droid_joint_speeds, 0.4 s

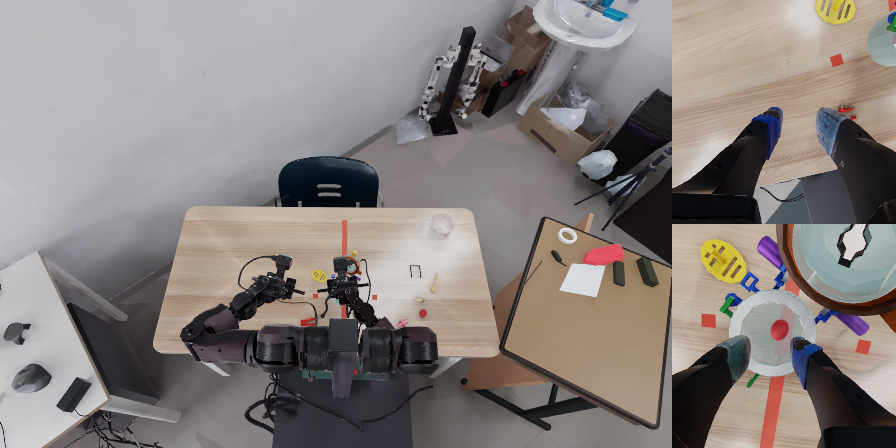R joints 13 -2 -40 92 0 -33 -65, 294 13 112, 48 8 -88, 17 -99 1, 29. L joints -27 -71 44 120 -67 26 54, 261 194 185, 40 -11 -91, -27 -96 0, 25. Camera -195 22 1337, 51 1 -86, 2 -100 0

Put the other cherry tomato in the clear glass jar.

[0.02, 0.00, 0.08, 0.11, -0.08, -0.16, -0.26, 0.57, 0.00, 0.00, 0.00, 0.00, 0.00, 0.00, 0.00, 0.73]
